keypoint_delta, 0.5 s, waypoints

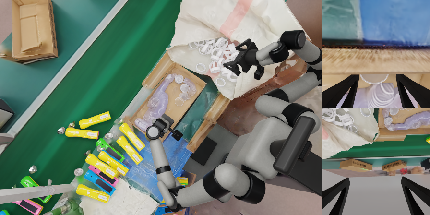R 286 909 413, -53 76 38, -59 -1 -81, 89. L 8 1276 175, -1 100 -2, -61 -2 -79, 62. Camera 1298, 0 98 22, 100 0 0

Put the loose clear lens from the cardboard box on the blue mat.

L498503503518501523489498486
